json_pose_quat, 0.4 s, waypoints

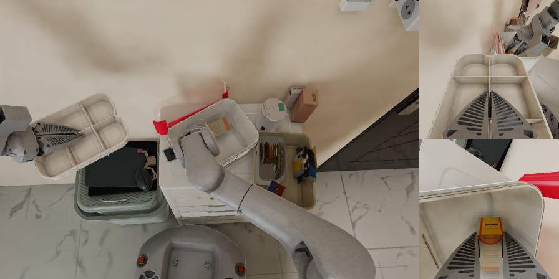R 535 -8 65, 46 -1 -89, 77 50 40, 50. L 446 315 201, 42 -57 -71, -81 -59 0, 3. Base. Camera 165 -34 931, 38 0 -92, 8 -100 3
{"right": {"position": [0.535, -0.008, 0.065], "rotation": [0.208, 0.487, 0.840, 0.116], "gripper": 0.050}, "left": {"position": [0.446, 0.315, 0.201], "rotation": [0.172, 0.824, -0.420, 0.341], "gripper": 0.003}, "base": [0.000, 0.000, 0.000]}

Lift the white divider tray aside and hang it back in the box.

{"right": {"position": [0.532, -0.005, 0.059], "rotation": [0.207, 0.486, 0.841, 0.113], "gripper": 0.044}, "left": {"gripper": 0.000}}
